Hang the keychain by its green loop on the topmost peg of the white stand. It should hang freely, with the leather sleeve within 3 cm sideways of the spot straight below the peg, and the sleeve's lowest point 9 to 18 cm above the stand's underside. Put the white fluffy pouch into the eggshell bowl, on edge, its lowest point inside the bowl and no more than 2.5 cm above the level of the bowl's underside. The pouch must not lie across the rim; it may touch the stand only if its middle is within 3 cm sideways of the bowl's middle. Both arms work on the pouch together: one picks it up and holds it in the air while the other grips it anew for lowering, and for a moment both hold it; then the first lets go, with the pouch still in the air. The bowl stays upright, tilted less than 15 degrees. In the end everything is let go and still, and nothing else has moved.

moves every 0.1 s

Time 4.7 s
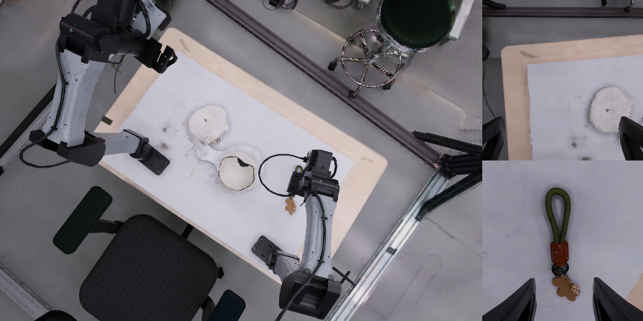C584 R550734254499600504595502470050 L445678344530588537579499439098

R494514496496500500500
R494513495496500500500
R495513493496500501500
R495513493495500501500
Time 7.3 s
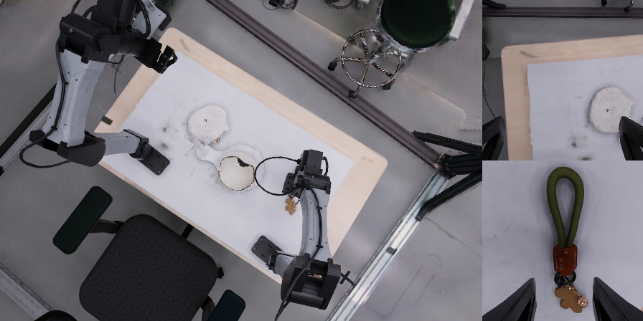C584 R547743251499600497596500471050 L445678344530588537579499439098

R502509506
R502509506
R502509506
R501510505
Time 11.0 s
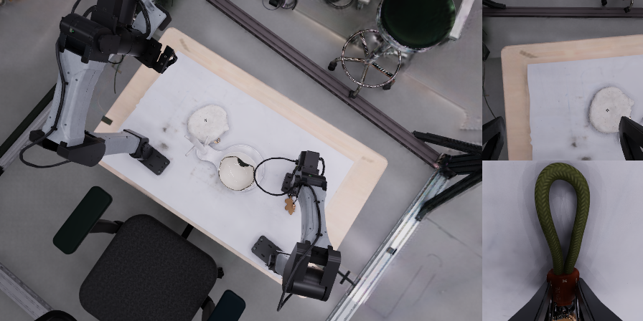C584 R547751252499600497596500471022 L445678344530588537579499439098

hold
hold
hold
hold
R499477499
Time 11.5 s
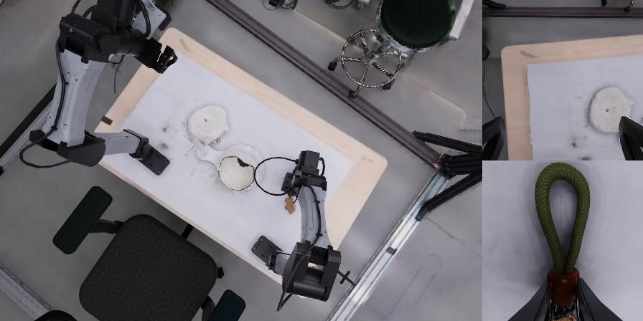C584 R547751252499600498596500471022 L445678344530588537579499439098

R499454500
R495434504502500498490
R490425507504500496490
R477432503505501493490
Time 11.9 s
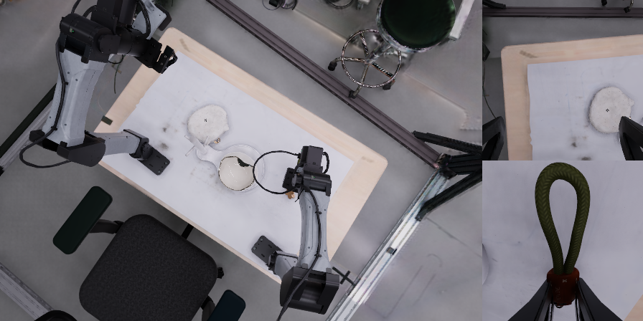C584 R545732257502600506596500472022 L445678344530588537579499439098

R468440501505503490490
R462446500509504488490
R463446503513506487490
R465445503518508487490
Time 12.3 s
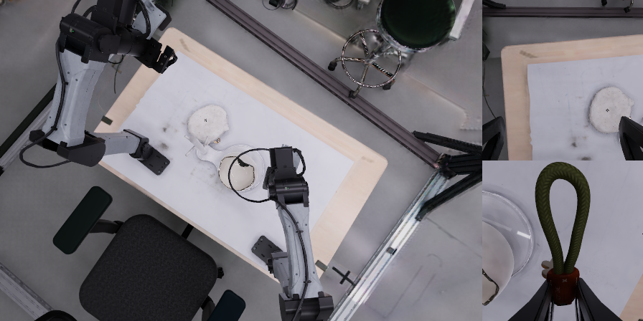C584 R530715259511598518597494476022 L445678344530588537579499439098

R466443504521509487490
R466444504523510488490
R467445504524510488490
R466450506525510487490
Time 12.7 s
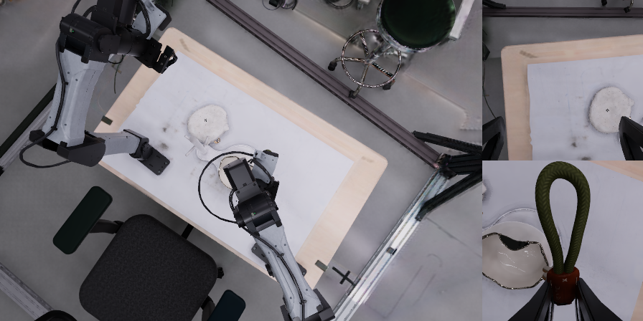C584 R513699259519590538596491474022 L445678344530588537579499439098

R465455508526510487490
R466469511523510487490
R469481513521511488490
R471485514520510488490
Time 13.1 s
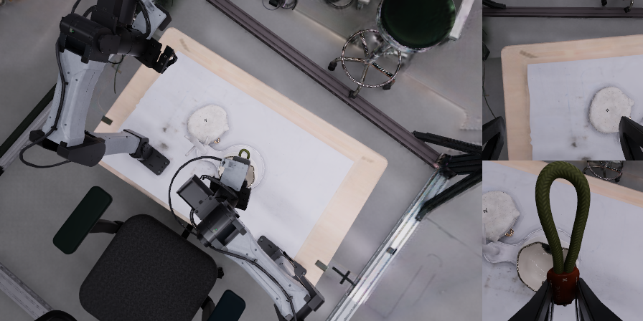C584 R498691260528579555595488470022 L445678344530588537579499439098

R484487512516509491490
R482490511516507492490
R478494510516506493490
R467497510517504492490
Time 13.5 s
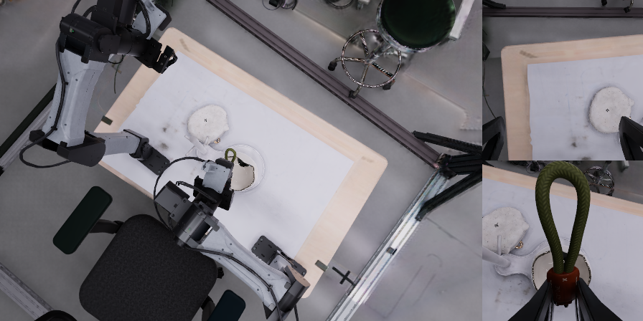C584 R489691261534570563593486465022 L445678344530588537579499439098

R474498509513503493490
R476501508513503493490
R476502507514503494490
R469506507516502493490
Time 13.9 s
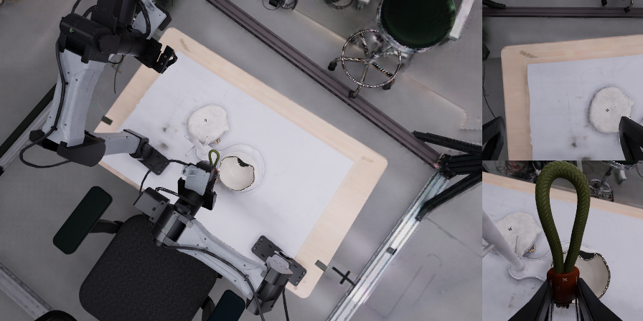C584 R478694261537563568592486464022 L445678344530588537579499439098

R475505505513501494490
R476507505513501494490
R475507505514501495490
R471510505515500494490
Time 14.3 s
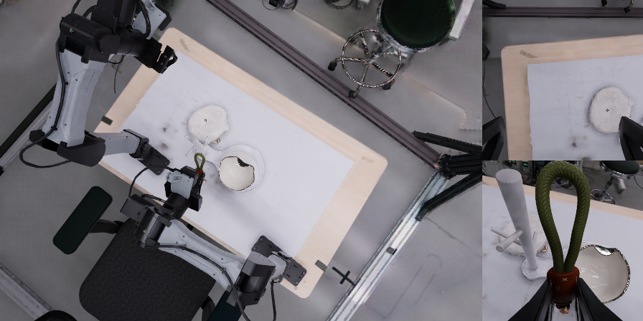C584 R469700261538556573592486463022 L445678344530588537579499439098

R476510503512500494490
R482509505511500495490
R488505507511500496490
R489504508511499496490
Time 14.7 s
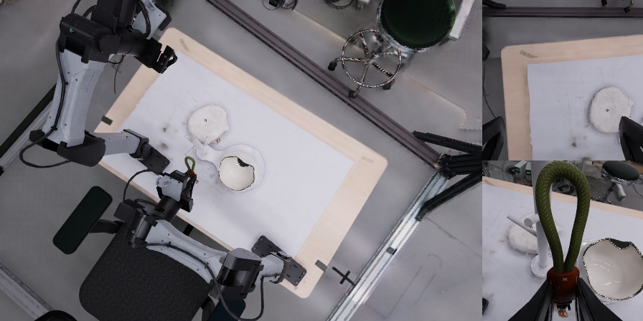C584 R463705260539551577592486463022 L445678344530588537579499439098

R487506507510498496490
R488507506509498496490
R491507505508499495490
R493507505508499495490
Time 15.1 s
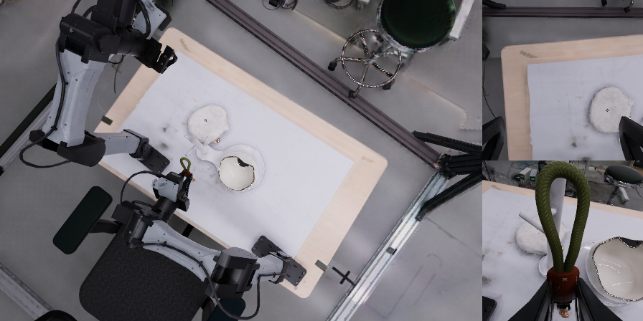C584 R460707261538548579592488463022 L445678344530588537579499439098

R493507505507499495490
R493507505507499495490
R494507505507499494490
R496505504506499494490
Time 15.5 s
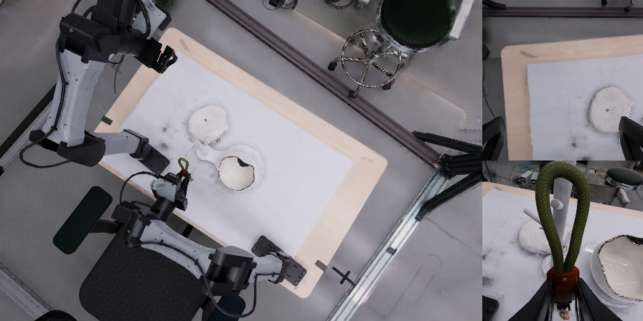C584 R458710261538546580592488463022 L445678344530588537579499439098

R497502504505499495490
R499499504505499495490
R499499504505499495490
R499499504505499495490
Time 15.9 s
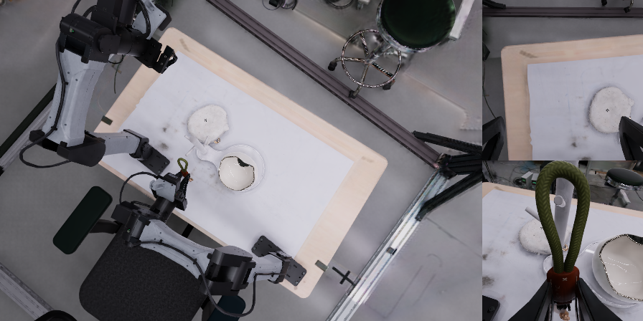C584 R458710261538545581592488463022 L445678344530588537579499439098

R500499504505499495490
R500500503504499496490
R500500502502499497490
hold
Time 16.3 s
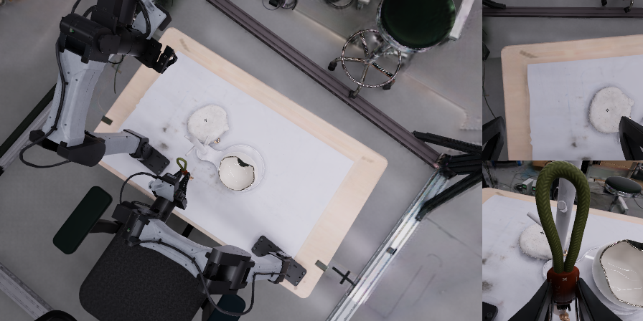C584 R457710262538541583592487463022 L445678344530588537579499439098

hold
hold
hold
hold
R500506500
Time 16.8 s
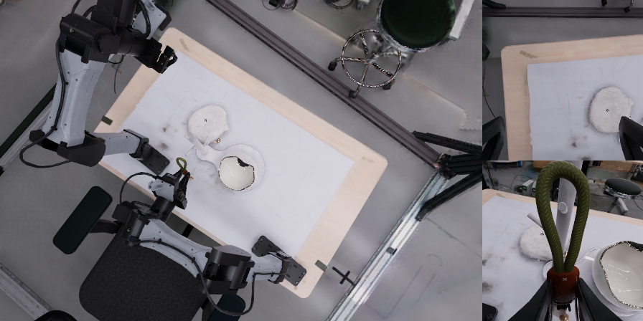C584 R457710262538540583592487464022 L445678344530588537579499439098

R499511502
R501512506
R503511510
R505508514
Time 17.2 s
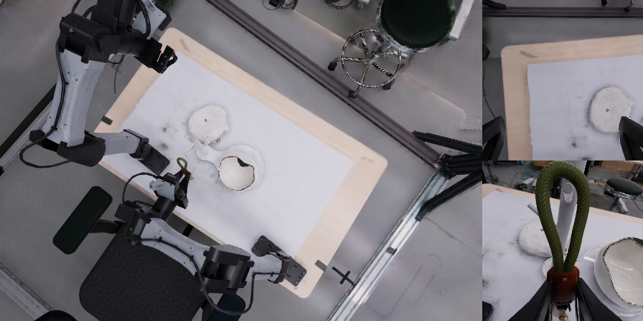C584 R458714263538540583592484465022 L445678344530588537579499439098

R507506516
R507504518503501503490
R506502517505500504490
R504498515507499505490
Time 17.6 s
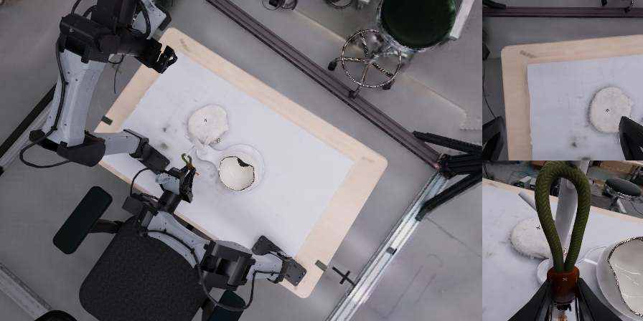C584 R460721267540539583592481465022 L445678344530588537579499439098

R502492512506499505490
R500486511508499507490
R499482511509499508490
R501484511509500508490
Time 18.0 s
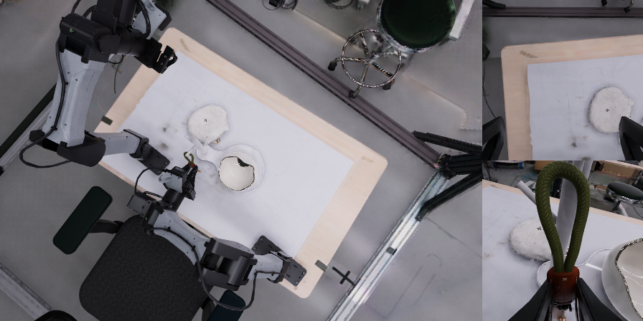C584 R461724269538536585592482466022 L445678344530588537579499439098

R502485512509500507490
R502486512509500507490
R501485510508500507490
R499482509507500508490
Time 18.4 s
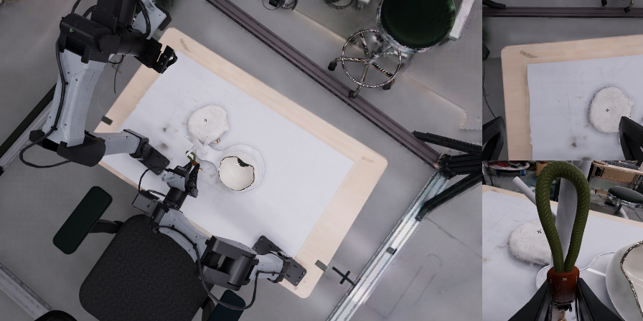C584 R462726271537532587593484466022 L445678344530588537579499439098

R498479507506500508490
R500479506505501507490
R500480505504501507490
R501481505504501506490
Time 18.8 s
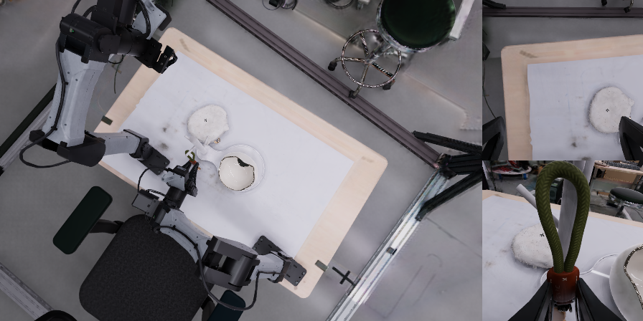C584 R461724272536531588593487466022 L445678344530588537579499439098

R501483504503501505490
R500488502502500504490
R500493501
R501495501
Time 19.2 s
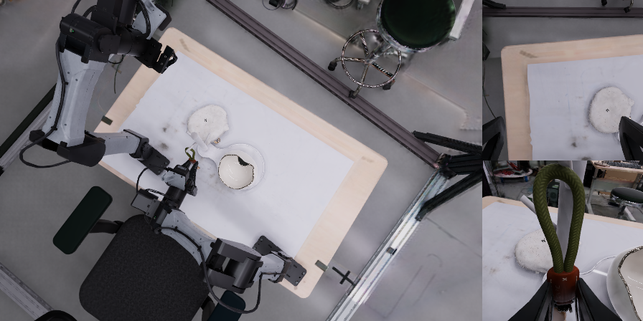C584 R461721272535531588593490466022 L445678344530588537579499439098

R501496501
R501498501
hold
hold
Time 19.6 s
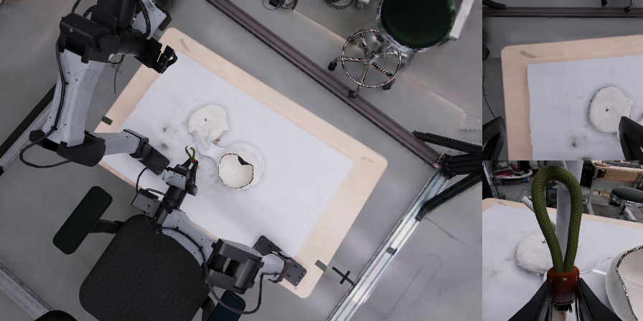C584 R462721272535531588594491466022 L445678344530588537579499439098

hold
R497500496
R495500492
R492500488
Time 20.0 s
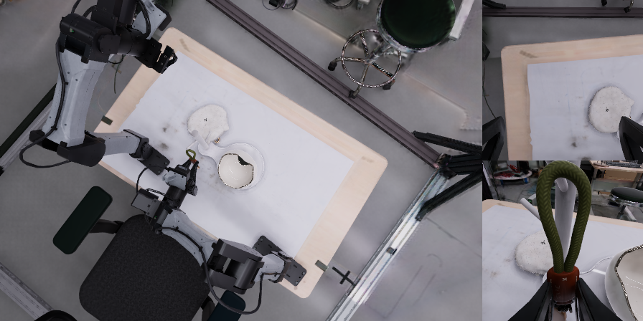C584 R462720272536530588593492465022 L445678344530588537579499439098

R490501486
R488502484
R489506484498500497490
R492506489497500496490
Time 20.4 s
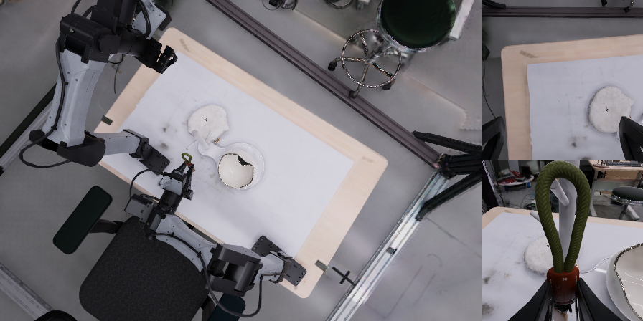C584 R459715269534529589594498465022 L445678344530588537579499439098

R494507493497500494490
R497508496496500493490
R497506498496500493490
R496505500496499494490
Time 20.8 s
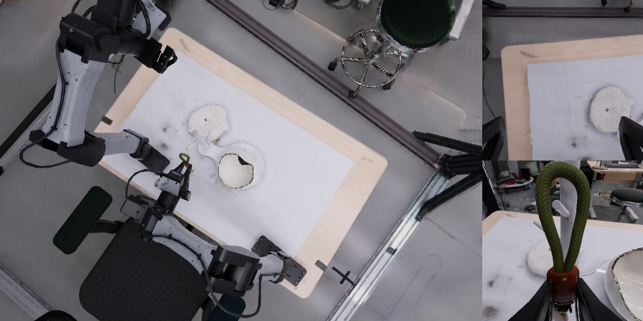C584 R458711269535529589593498464022 L445678344530588537579499439098

R497505501496499494490
R497508500496499494490
R496509499496499494490
R497510499496499495490
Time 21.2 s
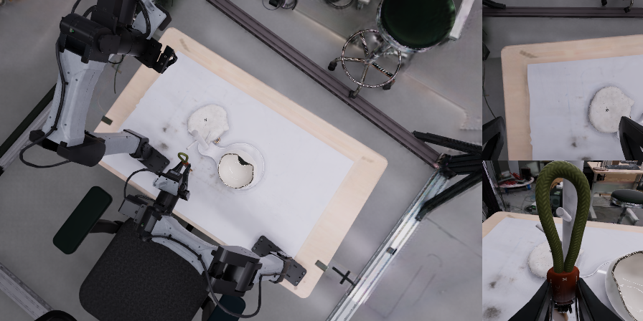C584 R458710269535529589593498464022 L445678344530588537579499439098

R497511499496499495490
R497512499496499495490
R497512499496499495490
R497512499497500495490
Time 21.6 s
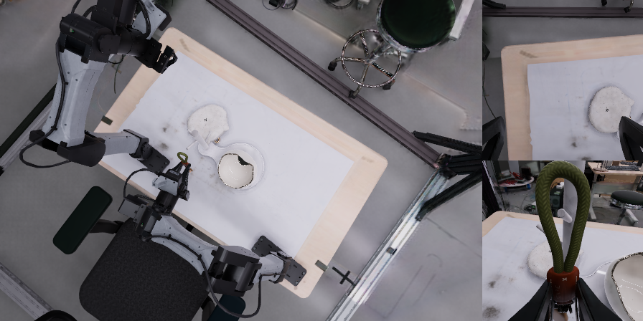C584 R458710269535529589593496465022 L445678344530588537579499439098

R498512499497500496490
R499511498497500497490
R500507498
R500503498
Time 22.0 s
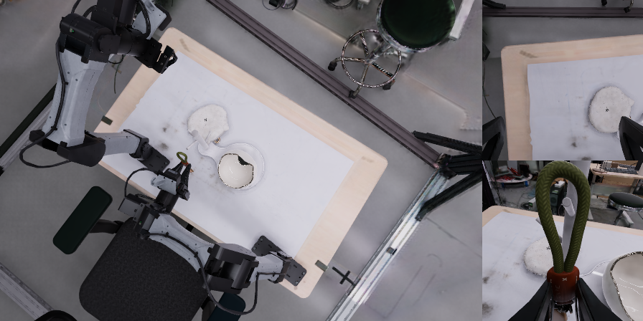C584 R458712269536529588593491465022 L445678344530588537579499439098

R499503499
R499503500
R499502500
R499502500
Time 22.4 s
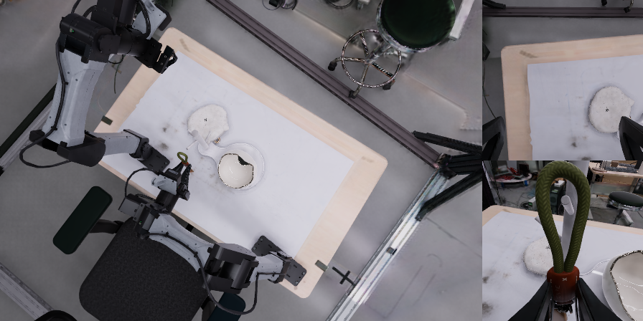C584 R458712269536530588593491465022 L445678344530588537579499439098

hold
hold
hold
hold
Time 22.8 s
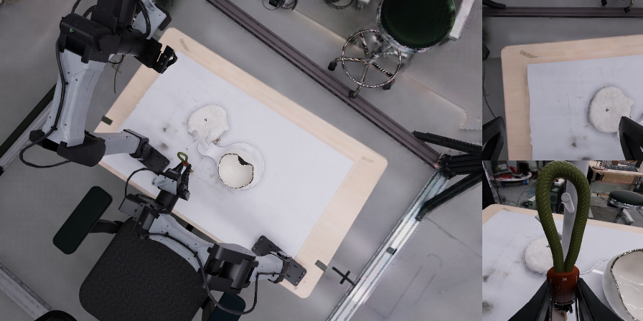C584 R458713269536530588593491465022 L445678344530588537579499439098

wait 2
R501500504
R503500507
R504501509
R507502510
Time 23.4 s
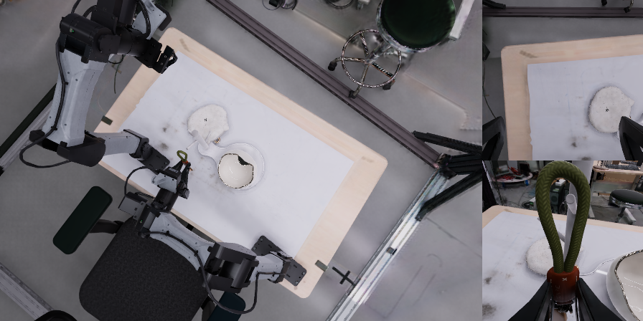C584 R457713270536530588593493464022 L445678344530588537579499439098

R508502510
R507499509
R506496507
R506495506
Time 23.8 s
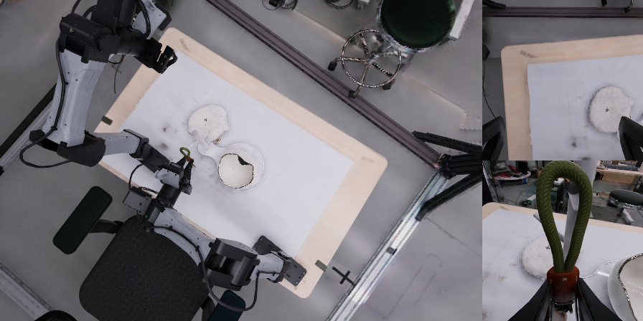C584 R459716273537530588593490464022 L445678344530588537579499439098

R506494506
R506493505
R505490503501499503490
R504489501501499503490
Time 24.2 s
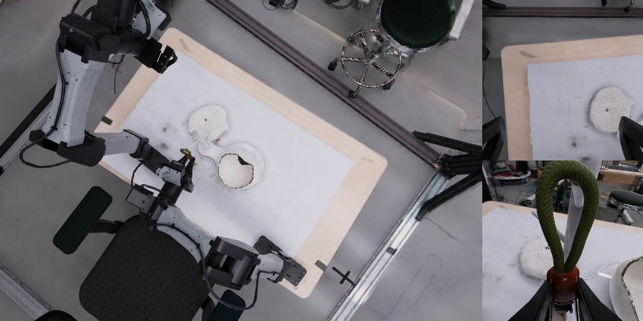C584 R459718275537530588593489465022 L445678344530588537579499439098

R504488500501499503490
R504488500
R505488500
R505488500
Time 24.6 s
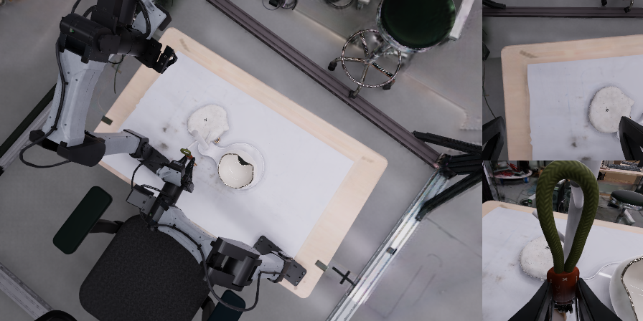C584 R460717275536531588593490466022 L445678344530588537579499439098

R504489500
R502493501
hold
R500503499
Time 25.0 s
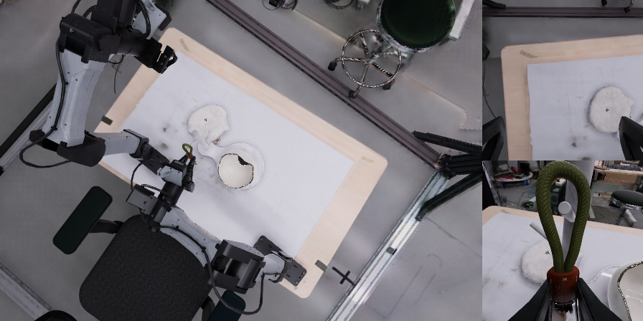C584 R461714275535530588593492465022 L445678344530588537579499439098

R500503499
R500502499
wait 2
R502504503
R504507506
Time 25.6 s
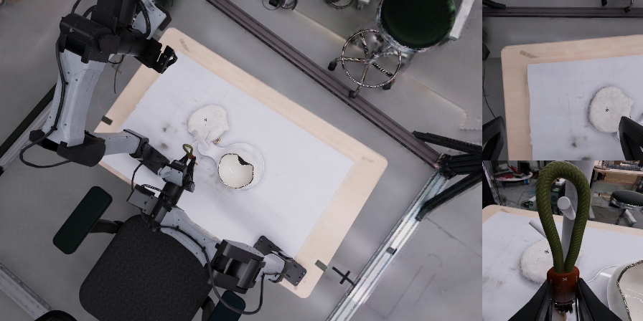C584 R461715275535530588593491466022 L445678344530588537579499439098

R505509507
R504506508
R502503507
R501503506
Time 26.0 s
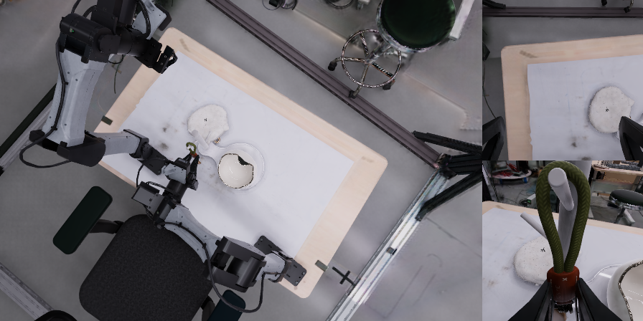C584 R463719277536531588593490465022 L445678344530588537579499439098

R501504505
R501505505
R501502505
R500501503
